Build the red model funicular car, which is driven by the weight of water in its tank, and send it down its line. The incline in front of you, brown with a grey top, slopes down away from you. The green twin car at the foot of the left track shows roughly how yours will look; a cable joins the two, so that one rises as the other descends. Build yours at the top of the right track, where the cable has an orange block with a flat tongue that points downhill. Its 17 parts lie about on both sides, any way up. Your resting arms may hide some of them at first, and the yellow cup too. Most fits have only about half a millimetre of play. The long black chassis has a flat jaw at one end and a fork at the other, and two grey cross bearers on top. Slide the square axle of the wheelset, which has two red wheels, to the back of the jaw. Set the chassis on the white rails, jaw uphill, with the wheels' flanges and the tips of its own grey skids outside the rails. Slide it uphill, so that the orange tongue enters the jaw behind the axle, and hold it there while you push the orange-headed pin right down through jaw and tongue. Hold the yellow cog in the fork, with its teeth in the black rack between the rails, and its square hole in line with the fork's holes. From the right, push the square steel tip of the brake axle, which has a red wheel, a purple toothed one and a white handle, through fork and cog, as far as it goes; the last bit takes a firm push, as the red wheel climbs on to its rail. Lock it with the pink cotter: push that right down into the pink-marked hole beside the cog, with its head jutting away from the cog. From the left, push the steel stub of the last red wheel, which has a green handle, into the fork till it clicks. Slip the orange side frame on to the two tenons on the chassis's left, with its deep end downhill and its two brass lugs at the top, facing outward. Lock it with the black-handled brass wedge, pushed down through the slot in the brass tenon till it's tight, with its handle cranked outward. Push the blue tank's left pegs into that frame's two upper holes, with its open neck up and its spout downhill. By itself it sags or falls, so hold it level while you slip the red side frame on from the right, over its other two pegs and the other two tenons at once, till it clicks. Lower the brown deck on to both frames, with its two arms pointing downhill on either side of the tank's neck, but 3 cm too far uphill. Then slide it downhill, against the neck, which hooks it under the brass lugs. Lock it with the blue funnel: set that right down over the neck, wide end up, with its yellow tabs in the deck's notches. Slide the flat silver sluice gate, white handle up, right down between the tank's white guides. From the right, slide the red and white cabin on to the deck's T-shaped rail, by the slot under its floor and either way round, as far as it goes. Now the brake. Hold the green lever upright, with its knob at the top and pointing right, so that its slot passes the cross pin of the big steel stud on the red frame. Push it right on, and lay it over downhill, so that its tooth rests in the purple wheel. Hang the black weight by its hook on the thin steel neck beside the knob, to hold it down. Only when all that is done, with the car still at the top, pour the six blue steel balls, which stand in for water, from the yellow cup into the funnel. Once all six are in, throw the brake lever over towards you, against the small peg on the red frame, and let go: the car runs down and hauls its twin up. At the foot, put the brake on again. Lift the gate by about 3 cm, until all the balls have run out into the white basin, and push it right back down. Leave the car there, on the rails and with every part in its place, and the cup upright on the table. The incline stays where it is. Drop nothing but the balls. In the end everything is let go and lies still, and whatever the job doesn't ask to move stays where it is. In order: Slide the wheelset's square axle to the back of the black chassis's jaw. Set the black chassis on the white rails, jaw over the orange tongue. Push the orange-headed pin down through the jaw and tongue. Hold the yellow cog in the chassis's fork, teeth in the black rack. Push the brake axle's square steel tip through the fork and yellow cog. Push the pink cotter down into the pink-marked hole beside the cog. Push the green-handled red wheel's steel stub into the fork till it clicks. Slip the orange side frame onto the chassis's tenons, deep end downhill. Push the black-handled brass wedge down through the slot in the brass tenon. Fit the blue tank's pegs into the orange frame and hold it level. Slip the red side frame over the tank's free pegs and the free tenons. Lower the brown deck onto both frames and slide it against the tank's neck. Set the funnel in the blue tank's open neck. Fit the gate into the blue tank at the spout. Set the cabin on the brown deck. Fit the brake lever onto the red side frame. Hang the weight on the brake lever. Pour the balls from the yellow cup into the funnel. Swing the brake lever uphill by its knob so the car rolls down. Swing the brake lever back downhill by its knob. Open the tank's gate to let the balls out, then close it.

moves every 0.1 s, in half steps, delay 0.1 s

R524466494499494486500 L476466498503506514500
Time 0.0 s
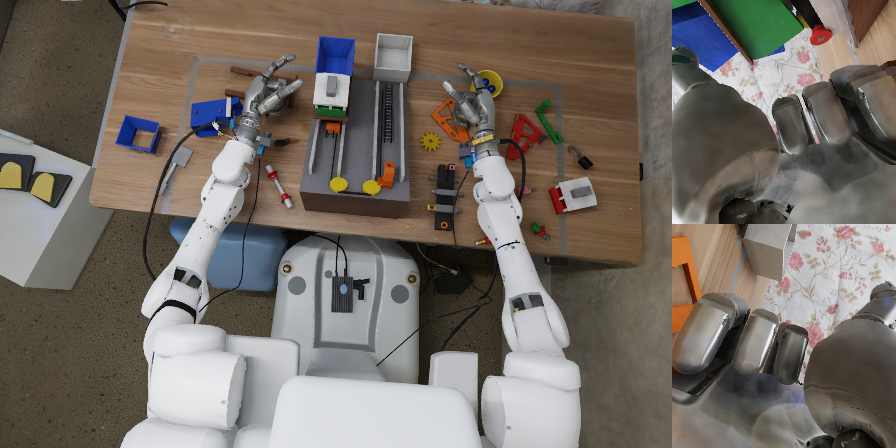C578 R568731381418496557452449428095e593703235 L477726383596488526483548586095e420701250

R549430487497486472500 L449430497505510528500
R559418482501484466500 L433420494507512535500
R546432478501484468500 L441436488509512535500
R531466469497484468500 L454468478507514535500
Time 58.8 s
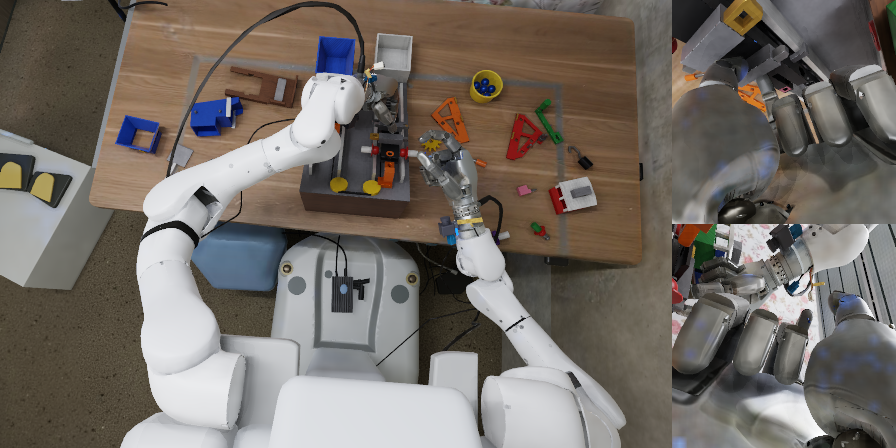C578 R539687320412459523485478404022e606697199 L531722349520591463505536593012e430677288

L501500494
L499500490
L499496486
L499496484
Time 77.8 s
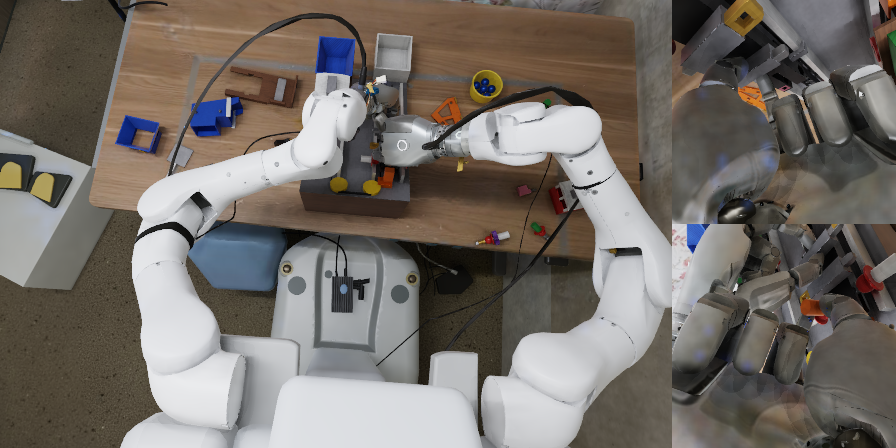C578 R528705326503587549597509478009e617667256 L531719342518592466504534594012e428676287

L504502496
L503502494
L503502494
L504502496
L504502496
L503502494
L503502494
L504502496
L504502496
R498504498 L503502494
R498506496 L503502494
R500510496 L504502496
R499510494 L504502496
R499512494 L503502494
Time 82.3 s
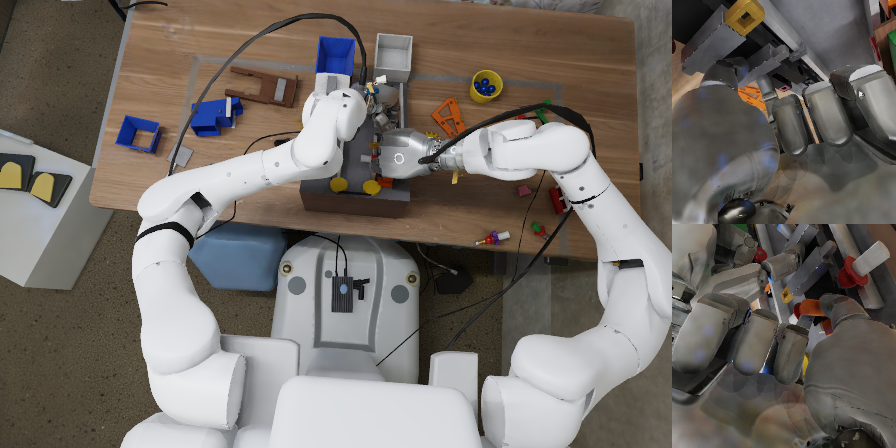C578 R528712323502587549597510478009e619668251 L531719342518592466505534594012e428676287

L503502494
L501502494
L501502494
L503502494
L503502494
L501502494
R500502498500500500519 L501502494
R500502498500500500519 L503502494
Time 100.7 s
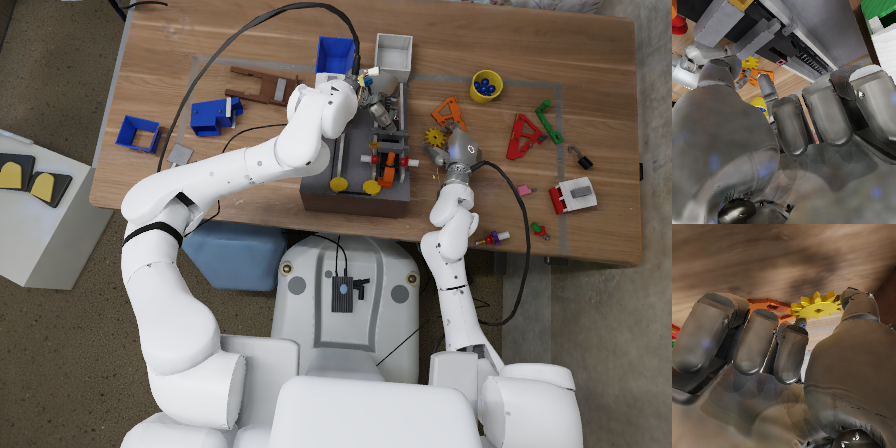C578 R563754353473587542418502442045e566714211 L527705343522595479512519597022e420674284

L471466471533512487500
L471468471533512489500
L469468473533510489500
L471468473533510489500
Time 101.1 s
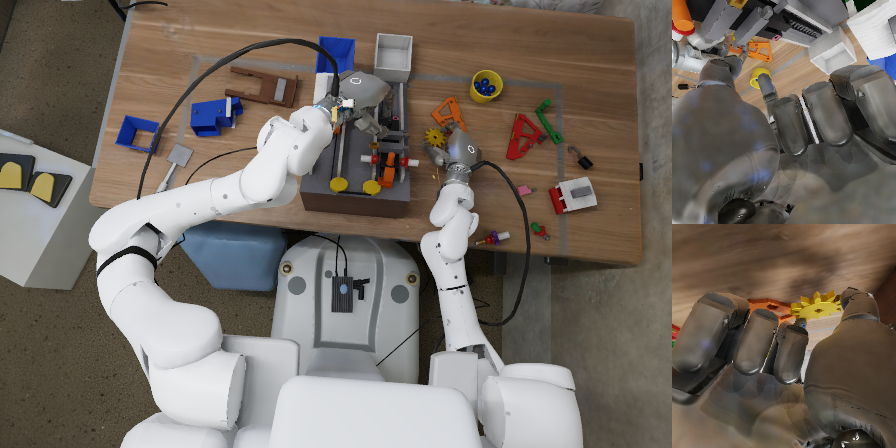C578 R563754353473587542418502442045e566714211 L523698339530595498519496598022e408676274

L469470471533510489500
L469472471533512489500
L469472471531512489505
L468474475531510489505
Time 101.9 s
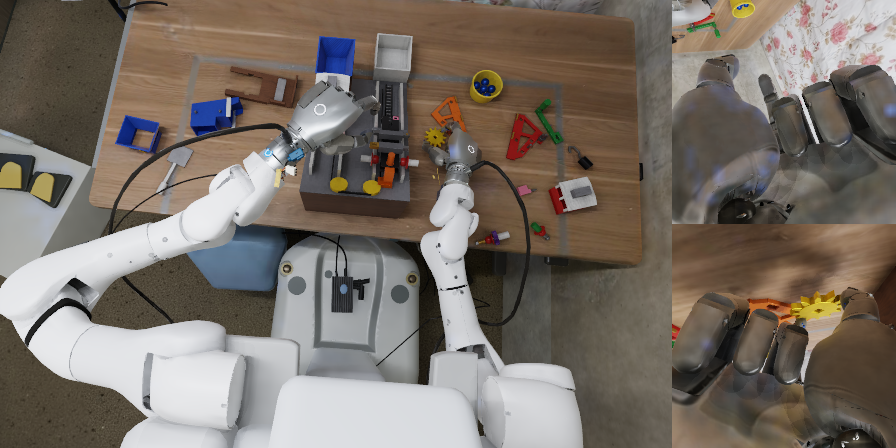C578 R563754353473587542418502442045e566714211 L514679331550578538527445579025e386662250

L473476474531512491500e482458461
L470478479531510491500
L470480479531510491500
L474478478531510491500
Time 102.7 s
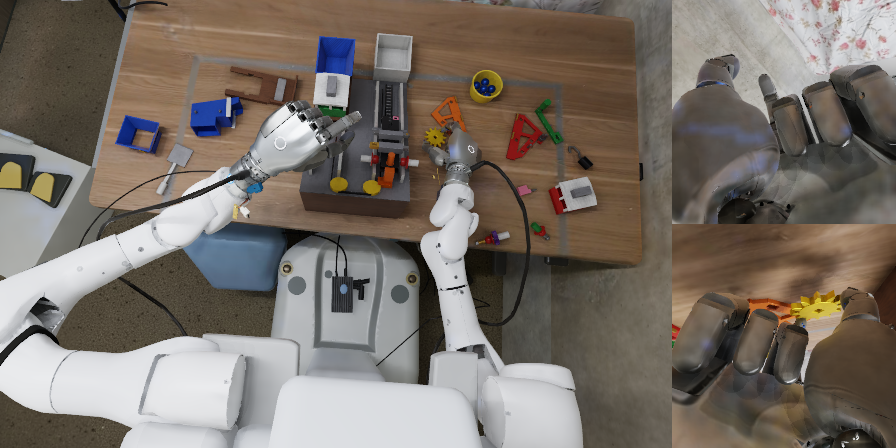C578 R563754353473587542418502442045e566714210 L504664322568544559524411538025e381652240

R489472495501494506490 L498502502
R481444490501486510490
R481424490503484512490 Le504536482
R491448493503490508490 Le506548475
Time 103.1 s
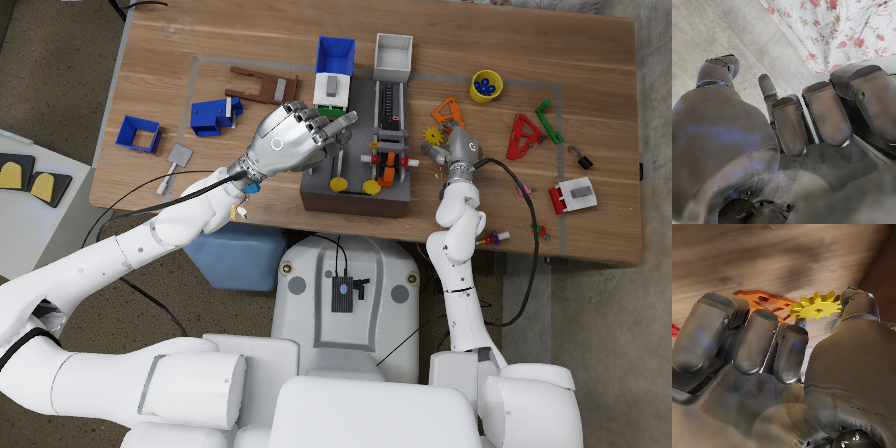C578 R560747351466585540422498437045e569713210 L504664322568544559525411538025e381654238

R489450493503490506490 L496498502
R483442488501486508490 L496500502
R479424488503484510490 Le508538481
R489448493503490508490 Le512550475
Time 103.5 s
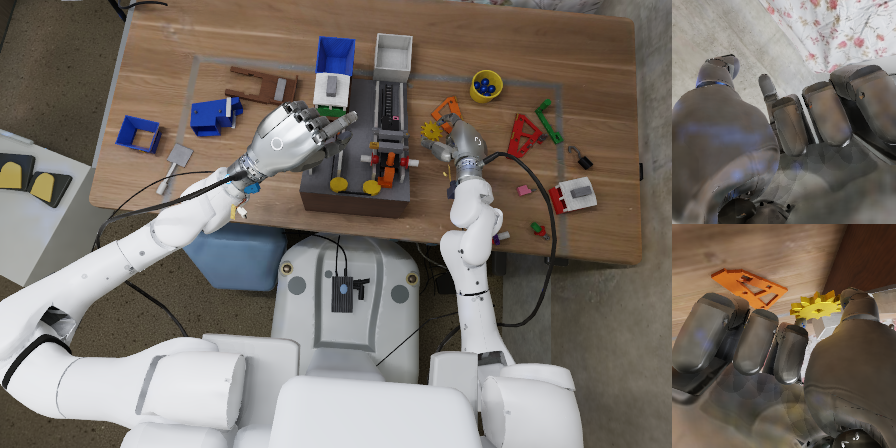C578 R557736349458583537428495431045e573713209 L504664322568544559525411539025e382660235

R489450493503490508490 L496498504
R483442488501486510490 L498498504
R481424488503484510490 Le511530487
R491448495503490506490 Le512536483
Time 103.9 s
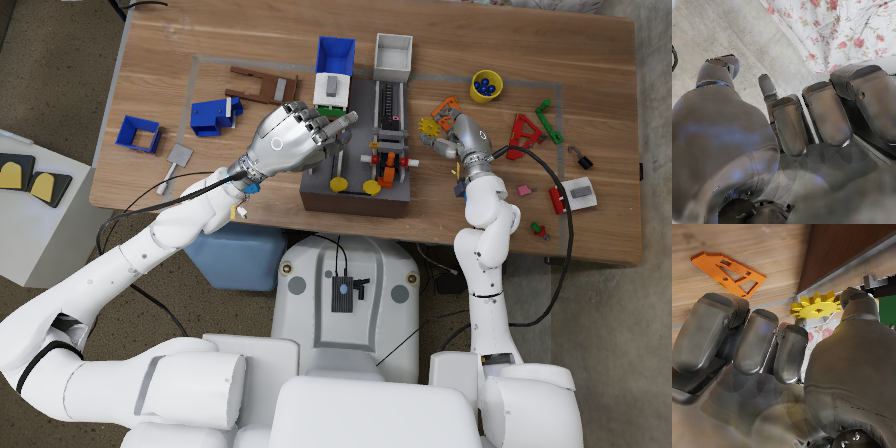C578 R553726347449580533435490424045e576712209 L504665322568544559525411539025e383666232

R489448495503488506490e523494514 L498496502
R481440488501484508490 L498496502
R481424490503482508490
R489448495503490506490
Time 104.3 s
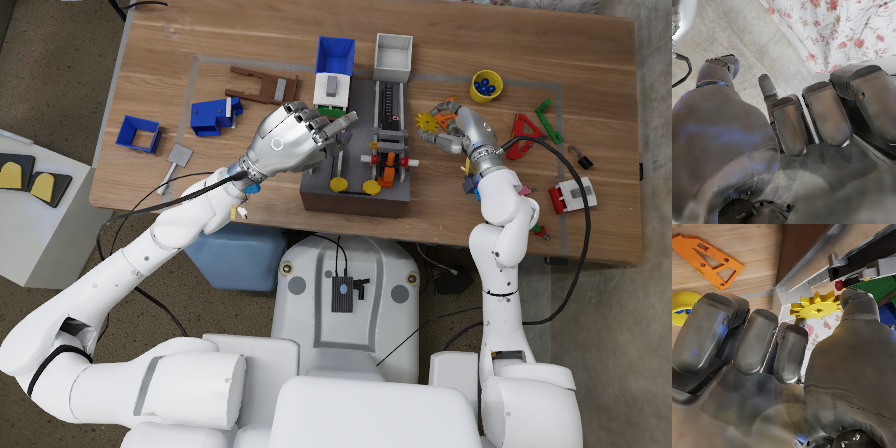C578 R549713345441576527446487417045e581711212 L504664322568544559524411539025e385670230

R487450493501488506490 Le507516493
R477442486499482510490 Le507518491
R477424488503480510490
R489448495505488506490
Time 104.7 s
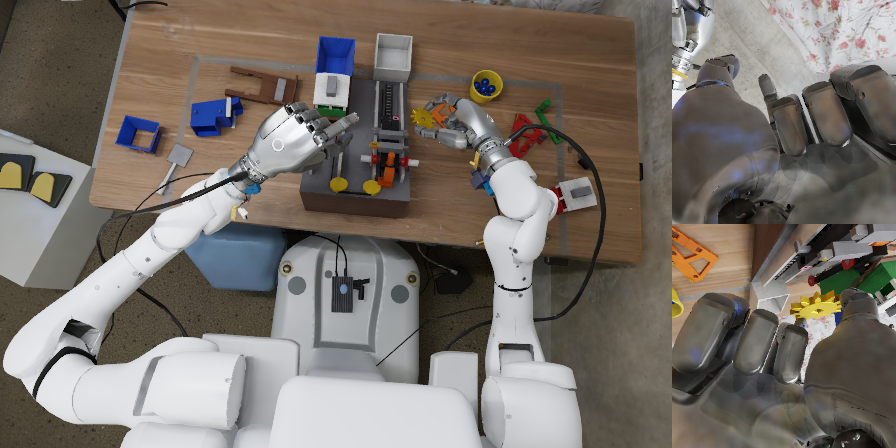C578 R545705343434573520455484412045e583710216 L504665322568544558524411539025e386672230

R487452493503486506490
R477446486499480510490
R477436488501480510490
R475436488503478510490e538480539
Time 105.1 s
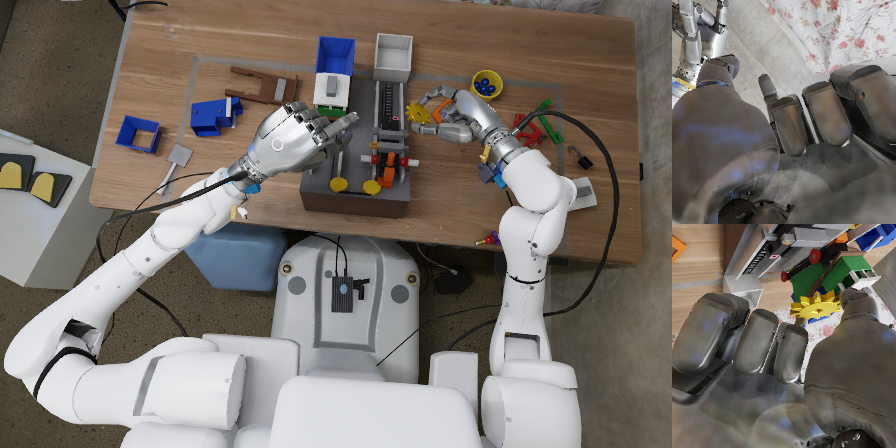C578 R540693340427568511469482407044e587709223 L504664322568544559524411539025e386672230

R468438485501474510490e546474540
R481454490501480506490
R475454488501478508490
R464450481499472512490
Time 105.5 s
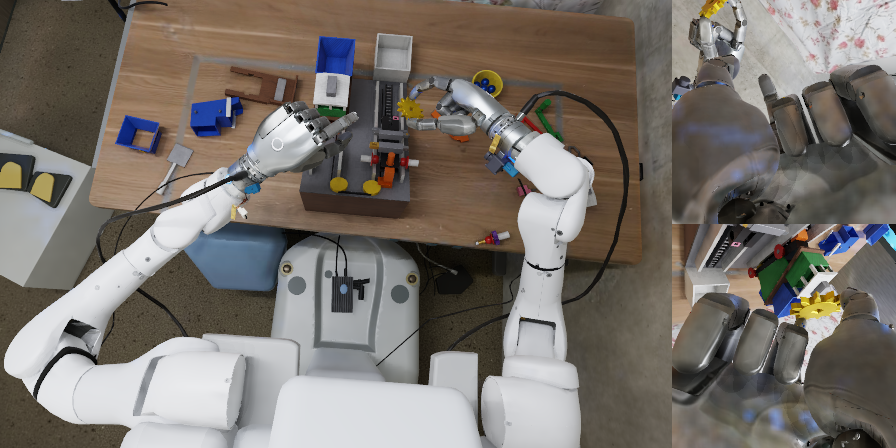C578 R535683337423563500484481403044e592705229 L504664322568544559524411539025e386672230

R477464488501480508490e536476523
R475470490501480508490e544472518
R466476481499474508490
R471482487499480508490
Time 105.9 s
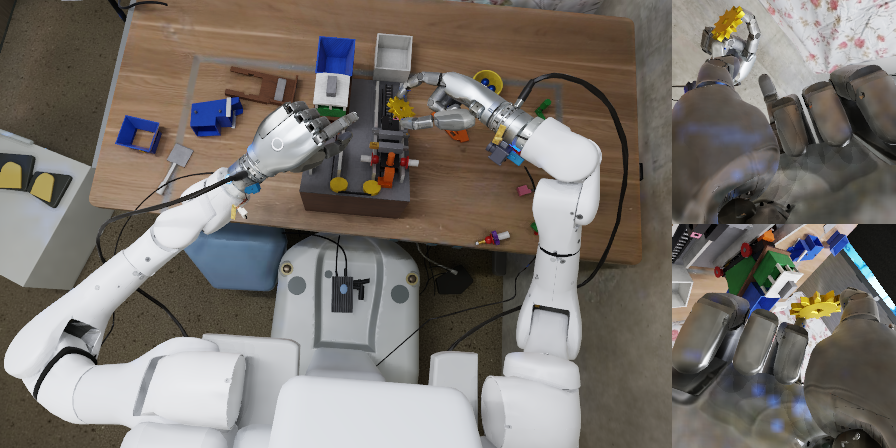C578 R529676333420558487502480402044e597701234 L504664322568544559524411539025e386672230

R473486488499482508490e520482516
R468486483499478508490e526478518
R470490485501478506490
R481496492500488504490
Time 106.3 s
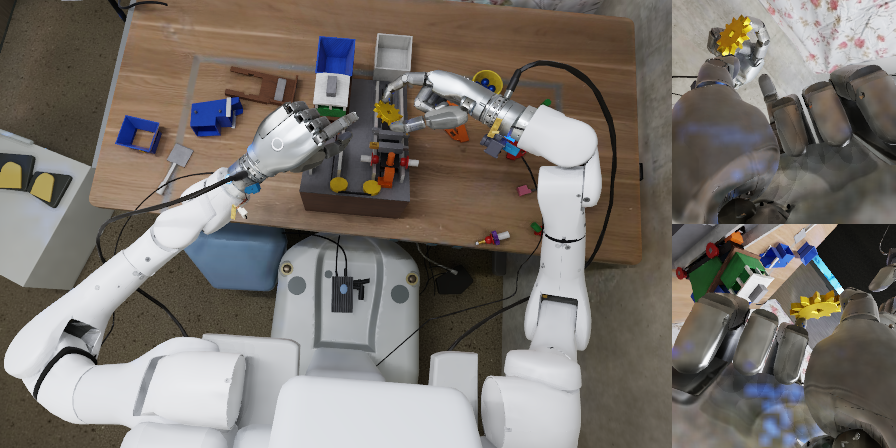C578 R523672330419553475518481403044e600698238 L504664322568544559524411539025e386672230

R483498492498490504490e517484508
R481496490498488504490e523480508
R483500492498488502490
R483500492498490502490
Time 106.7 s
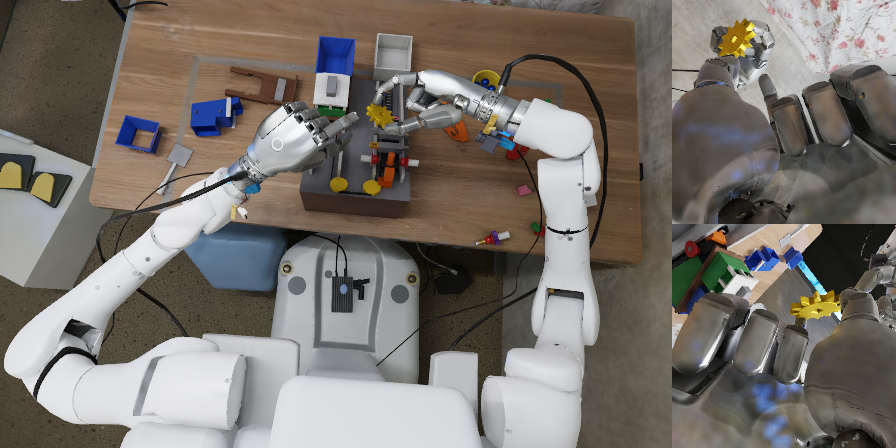C578 R520671328420551468526481405044e602696241 L504664322568544559524411539025e386672230

R485498491500490502490
R483496492500490504490e513488507
R483498492498492504490e517484506
R489504495
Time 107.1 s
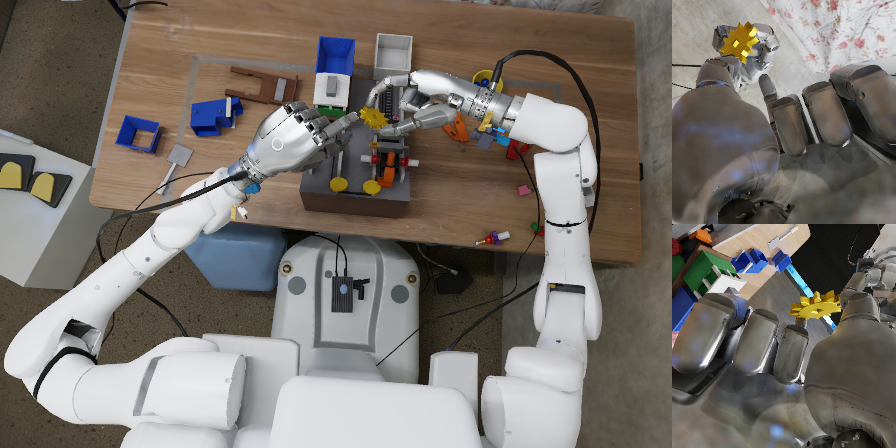C578 R517670327421549463532482407044e603694242 L504664322568544559524411539025e386672230

R494504497
hold
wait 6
L509506509
L515512515500502502500
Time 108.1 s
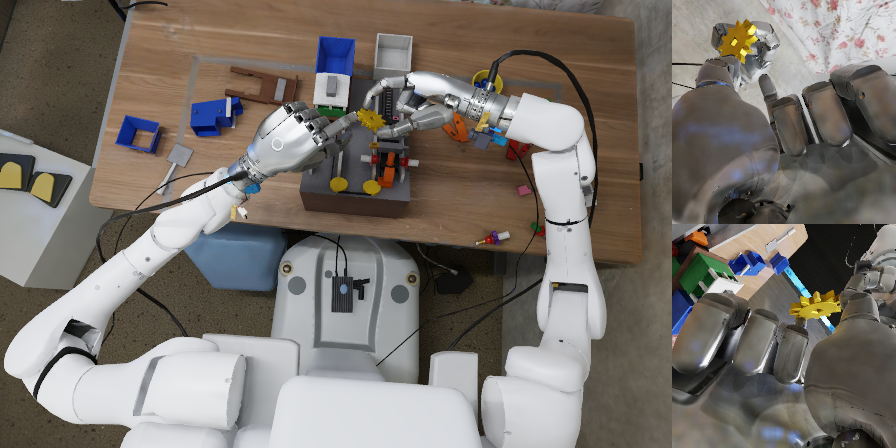C578 R516670326421548462533482408044e604693243 L505665322568544559524411539025e386672230

L515512515
L515508513
L515506511502502500500
L513506511
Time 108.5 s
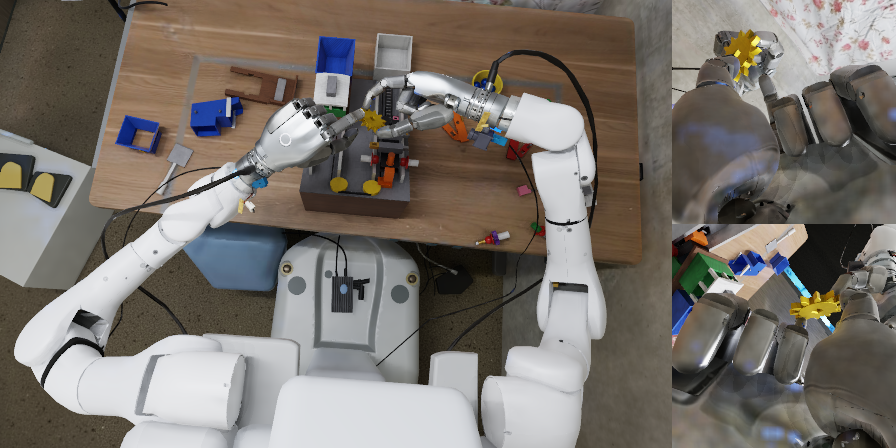C578 R516670326421548462533482408044e604693243 L507667325568545558526411538025e387675234

L511506509
L509504505500502502500
L509506505
L509504507
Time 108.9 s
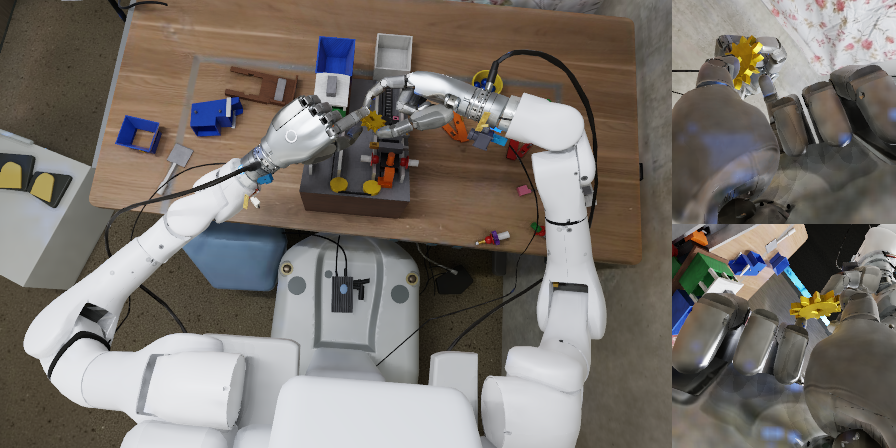C578 R516670326421548462533482408044e604693243 L509668326568545558527411537025e389677236

L507504505
hold
hold
hold
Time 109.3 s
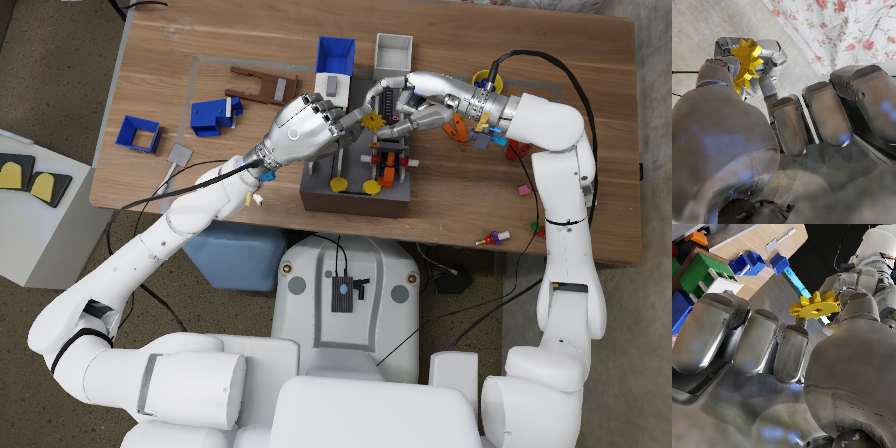C578 R516670326421548462533482408044e604693243 L510668327568545558527411537025e390677237

hold
L500502498500500500473
L500502500500500500473
L500500500500500498495
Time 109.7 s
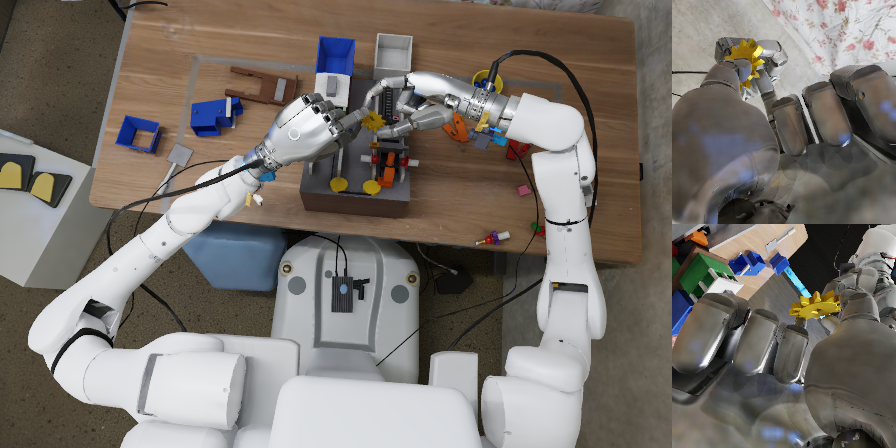C578 R516670326421548462534482408031e604693243 L510669328568546558527412538006e390677237

R500504502500500500485 L505490491
R500502502 L505490489
L505490489
L505490489
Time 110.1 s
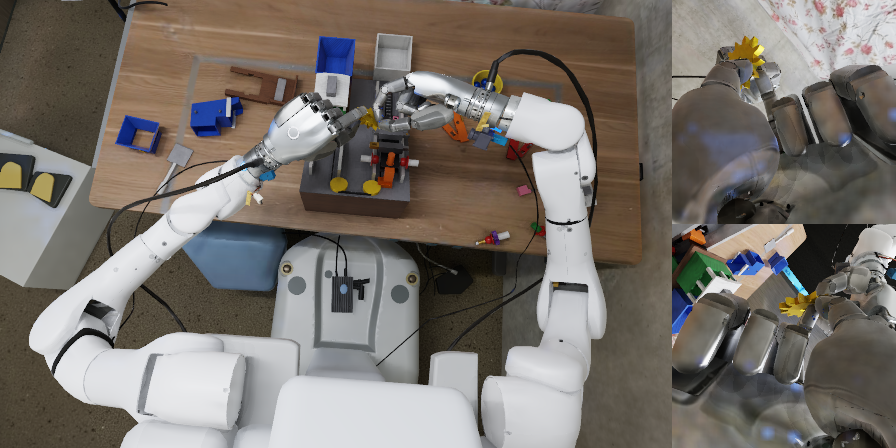C578 R516670326421548462534482408000e604693243 L509670328567546558527412538004e390678237

L505490491
L505490491
L505490491
L505490491
L505490491
L505490491
L505490491
L503490492
L503492492
L503492492
L503492492
L503492494
L503492494
L503492494
L503492494
L503492494
L503494494
L503494494
L503494494
L503494494
R500504502 L503494494
R500504502 L503494494
L503494494
L503494494
L503494494
L504494496
R500504502500500498540 L504494496
R500504502500500498540 L503494494
R500502498500498500540 L502496498
R491498485500494502523 L498502504
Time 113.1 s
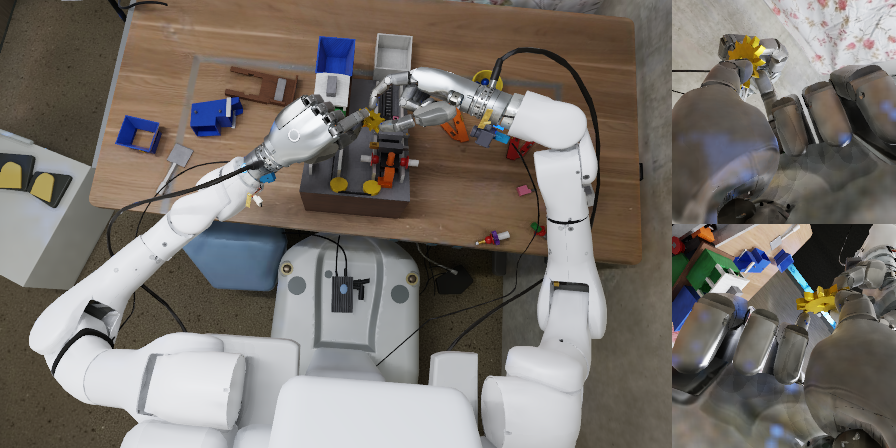C578 R518670329420549464531482407039e604693243 L510668326569544557526411537004e390678237

R488498483500494502514 L497506508
R486498479500492502505 L493508513
R486498479500492500500 L493510515
R486496479500492500500 L493510515
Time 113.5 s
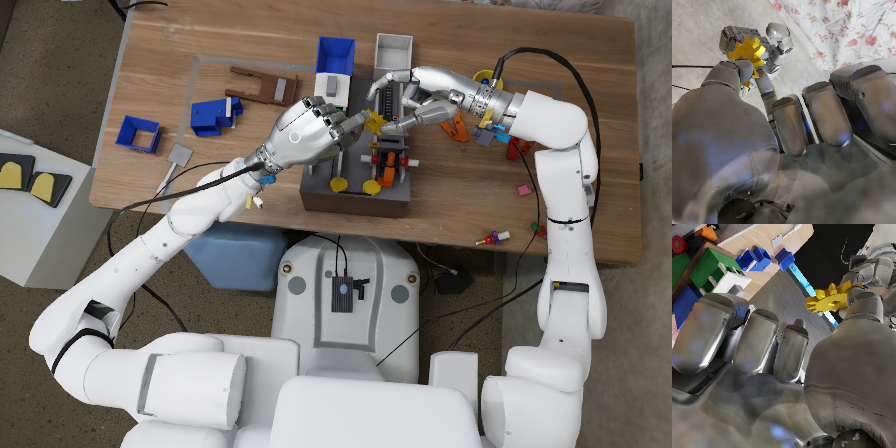C578 R518671329420549465531482406055e604693243 L511668325570543557526411536004e390678237

R486498479498492500500 L493510515
R486498479500492502500 L493510515498496504499
R486498479500492502500 L493510515498496504499
R486498479500494502500 L493510515498496504499
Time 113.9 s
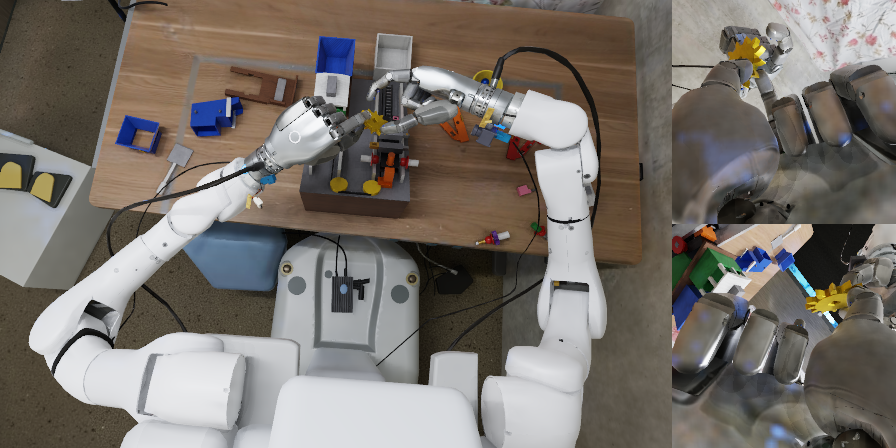C578 R518671329420549464531482407056e604693243 L511668325570544557526411536004e390678237

R486496479500494502500 L493508515
R486496479500492500500 L493508515
R486496479500492500500 L493508515
R486496479500492500500 L493508515
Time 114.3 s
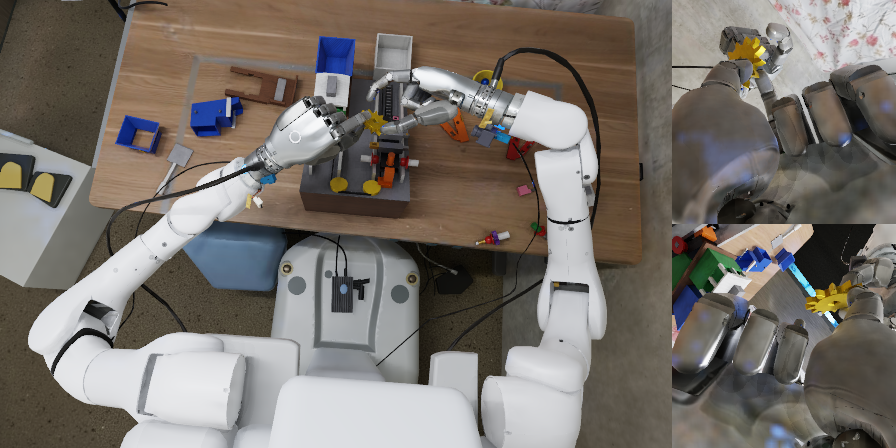C578 R518671329420549465531482407056e604693243 L511668325570544557527411536004e390677237

R486498479500492502500 L491510515
R486498479500492502500 L491510515
R486498481498494502500 L493510515
R486498481498494500500 L493510515
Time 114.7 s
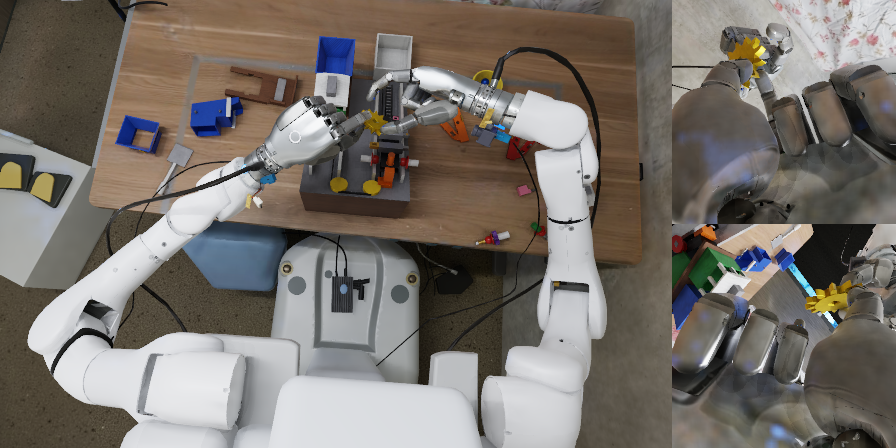C578 R518671329420549464531482407056e604693243 L511668325570544556527411536004e390677237

R486498481500492500500 L491510515
R486496481500492502500 L491510515
R486498481500492502500 L493510515
R501490488500494500500 L493512515
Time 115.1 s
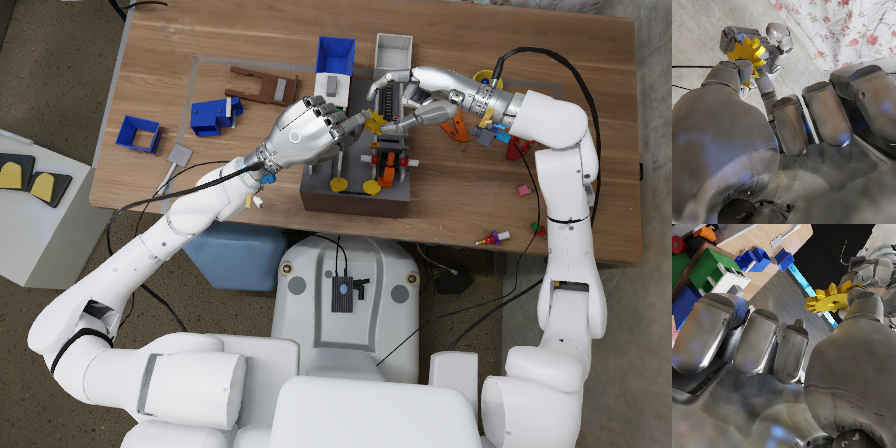C578 R518670329420549464531482407056e604693243 L511667325570544557527411536004e390677237

R511482493500494500500 L493512515
R518478498 L492512517498494502499
R516484504e524476504 L490512519498494502499
R516484504e528474501 L492514517498496502499
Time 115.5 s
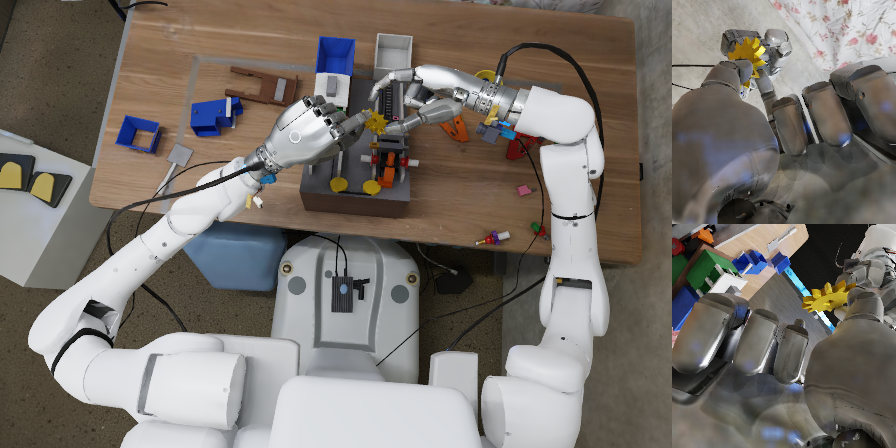C578 R520668329421548462533481408056e605692244 L511667325570543557526410536004e390677237

R515488505 L491514515
R513488505 L491516515496494504499
R512488503 L491516515496494504499
R512486501e518480502 L491516515
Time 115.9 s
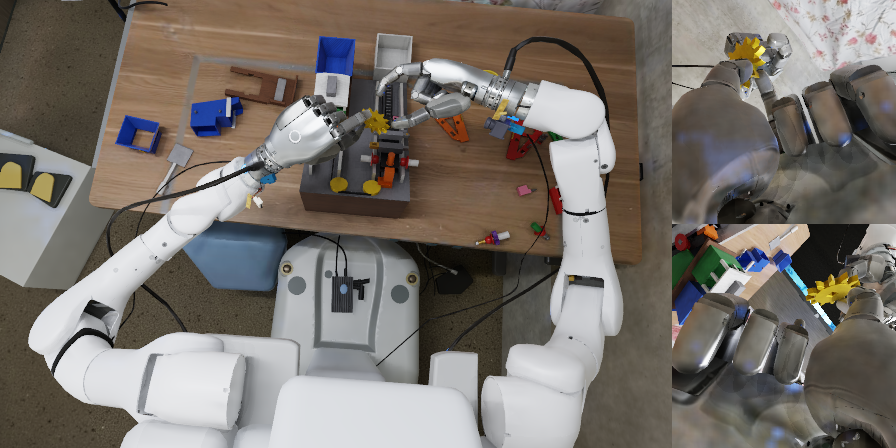C578 R523667330421548462533481408056e608688245 L511667325570543557526410536004e390678237

R512484503e520476502 L492516517
R513488505 L492516517
R506492499 L492516517
R502494498 L492516517
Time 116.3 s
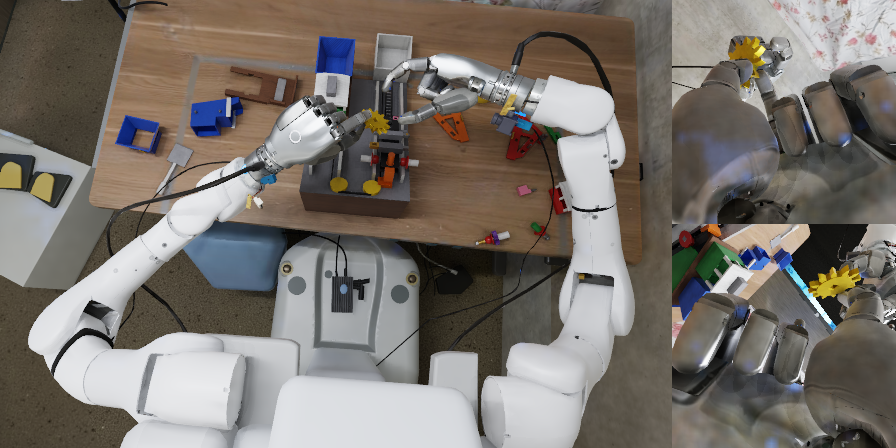C578 R525666331421548462533481407056e611686245 L511667325570543557526410536004e390678237

R500494496 L492516517
R500494496 L493512511
R499494494 L497506506
R499494494 L498504504
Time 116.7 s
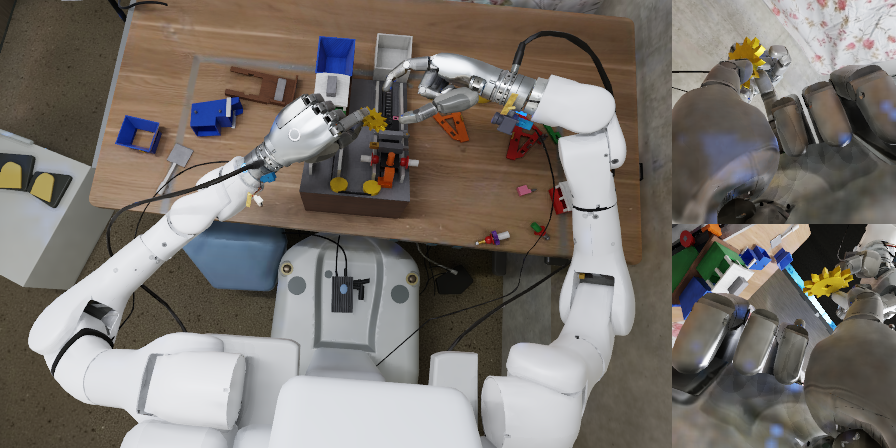C578 R525666331421548462533481407056e611685245 L510668327569545558527411537004e390678237

R500496496 L498504502
R500494496 L498504502
R500494496 L498504502
R500496498 L498504502
L498504502
L498504502
L498504502
hold
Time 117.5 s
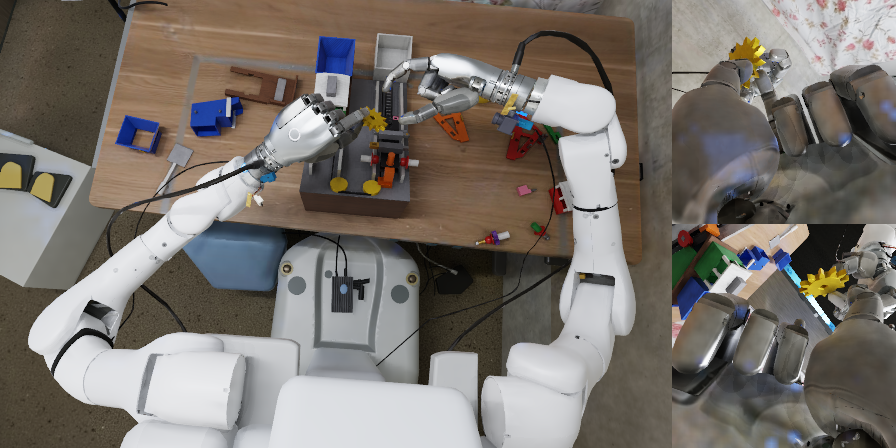C578 R525665331421548462534482408056e611685245 L510668327568545558527411538004e390678237

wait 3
R519520490496502496500
R539540482493504493500
R550554477491506493500
R533536485494504497500
